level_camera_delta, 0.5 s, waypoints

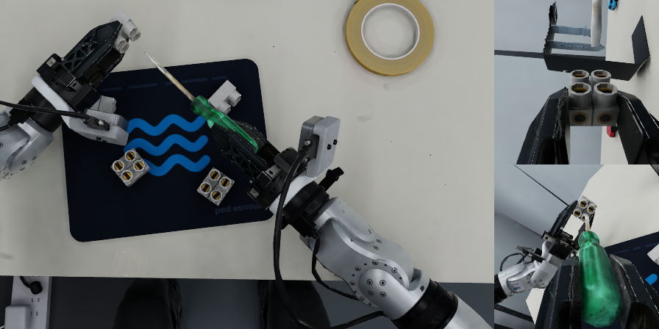R 2 617 125, -71 7 70, 47 79 39, 23. L -122 629 235, 69 -7 72, 9 100 1, 32. Camera 728, 4 99 14, 100 -4 0

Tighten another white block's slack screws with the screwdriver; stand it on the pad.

R517510502508500492477 L500501500499499501468
